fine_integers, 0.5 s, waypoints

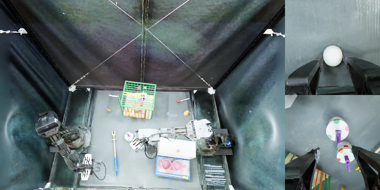R -24 2 140, -1 -2 -100, -63 77 -1, 57. L -181 322 17, 0 -27 -96, -100 1 -1, 37. Camera -216 10 1234, 44 -1 -90, 1 -100 2
-2391,247,14028,10540,-29479,216,5745,-18102,32206,1743,20649,-20862,2919,3677

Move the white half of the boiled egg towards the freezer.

243,-3674,18467,10354,-29609,-20,5766,-18111,32231,1661,20628,-20718,3084,3115
